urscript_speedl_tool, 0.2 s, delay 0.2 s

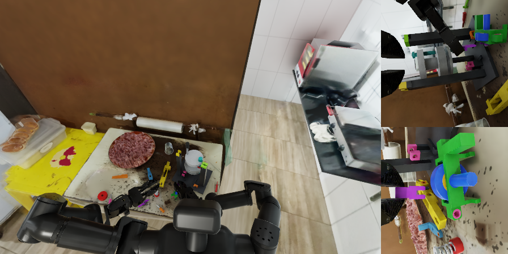R -65 1090 520, -44 52 74, -90 -18 -41, 16. L -175 957 454, 72 24 66, -65 -14 75, 17. Camera 1207, 1 73 68, 100 -2 0

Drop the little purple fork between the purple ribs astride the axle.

speedl(in_tool([0.006, -0.005, 0.006, 0.10, -0.02, -0.14]), a=5) # right
rq_move(255) # right
speedl(in_tool([0.000, 0.000, 0.000, 0.00, 0.00, 0.00]), a=5) # left
rq_move(213) # left
